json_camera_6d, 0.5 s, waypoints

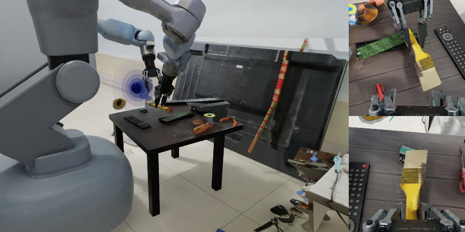R -72 -50 1282, -28 74 61, 76 -22 61, 29. L -101 -130 1383, 18 95 -26, -96 11 -27, 58. Camera 448, 0 -94 -34
{"right": {"position": [-0.072, -0.050, 1.282], "rotation": [-0.582, -0.640, 0.502, 0.763, -0.215, 0.610], "gripper": 0.029}, "left": {"position": [-0.101, -0.130, 1.383], "rotation": [0.226, -0.296, -0.928, -0.958, 0.106, -0.267], "gripper": 0.058}}

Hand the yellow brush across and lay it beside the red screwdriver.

{"right": {"position": [-0.076, -0.058, 1.304], "rotation": [-0.413, -0.683, 0.603, 0.888, -0.154, 0.433], "gripper": 0.014}, "left": {"position": [-0.103, -0.127, 1.385], "rotation": [0.227, -0.294, -0.928, -0.958, 0.102, -0.267], "gripper": 0.058}}
